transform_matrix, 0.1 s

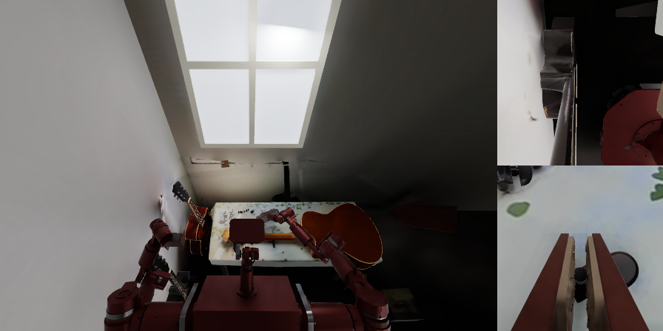R 634 -101 34, 55 29 -78, 47 -89 0, 4. L 343 410 183, 2 0 -100, 0 -100 0, 74. Camera -63 -9 1254, 70 1 -71, 0 -100 0
right matrix: 0.694 0.465 0.549 0.634 0.365 -0.885 0.289 -0.101 0.621 -0.001 -0.784 0.034; gripper: 0.004
left matrix: 1.000 0.000 0.021 0.343 0.000 -1.000 -0.003 0.410 0.021 0.003 -1.000 0.183; gripper: 0.074

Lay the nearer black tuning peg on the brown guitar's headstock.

right matrix: 0.694 0.466 0.549 0.633 0.366 -0.885 0.289 -0.101 0.620 0.000 -0.785 0.043; gripper: 0.000
left matrix: 1.000 0.001 0.022 0.343 0.001 -1.000 -0.003 0.410 0.022 0.003 -1.000 0.183
